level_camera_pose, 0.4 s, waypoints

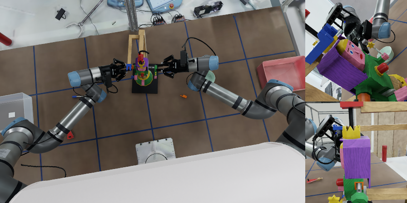R 27 1018 384, -97 26 1, 3 7 100, 25. L -140 1011 382, 88 35 33, -2 72 -70, 20. Camera 1347, -1 98 18, 100 1 0
R507754346403526501503507600025 L465753345588535533498572430020

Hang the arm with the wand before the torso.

R505754346403526501503506600000 L465753345588535533498572430000
